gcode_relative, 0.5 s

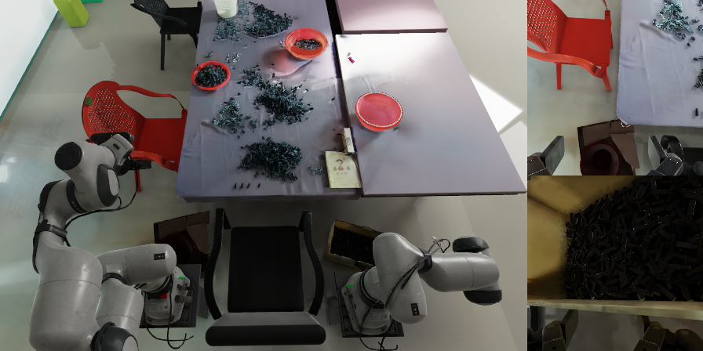R 179 -513 111, 51 44 -74, -20 -77 -60, 66. L 339 472 864, 44 1 -90, 8 -100 3, 89. Camera -169 -19 1756, 48 3 -88, 4 -100 -1

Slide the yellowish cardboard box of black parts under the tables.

T1 G91 G1 X18.2 Y-4.3 Z0.1 A-0.4 B-0.9 C0.1 S65.8
